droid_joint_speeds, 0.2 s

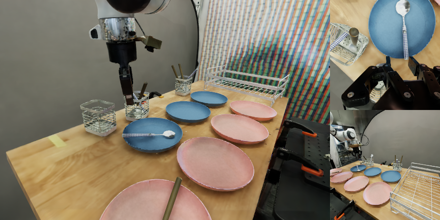R joints 45 44 -19 -82 11 121 -28, 615 344 139, -2 -9 -100, -79 61 -4, 38. Camera 230 630 319, 59 -69 -42, -75 -66 3

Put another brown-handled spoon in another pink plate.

[-0.02, 0.04, -0.24, 0.42, -0.12, -0.51, 0.47, 0.55]
